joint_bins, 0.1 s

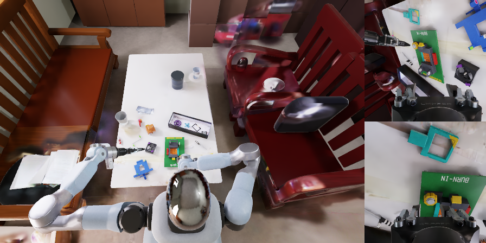R joints 13 62 -75 115 -56 -5 -76, 420 -7 79, 50 5 -87, -8 100 1, 40. L joints 131 1 -81 -103 68 -40 -22, 432 268 210, 36 -71 -60, 21 69 -69, 62. Camera -90 32 1383, 53 -3 -85, -3 -100 2

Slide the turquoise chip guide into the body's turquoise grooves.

130 112 129 138 128 131 141 102 129 132 129 127 139 133 121 88
